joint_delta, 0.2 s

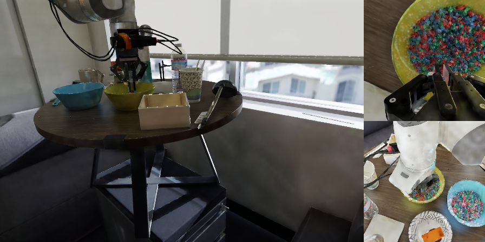R joints -3 11 3 -106 -1 117 -59, 612 -7 57, 0 0 -100, -86 51 0, 13. Camera 72 -604 233, 76 54 -37, 56 -83 -5

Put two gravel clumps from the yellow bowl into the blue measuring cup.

R538465511532500433656487
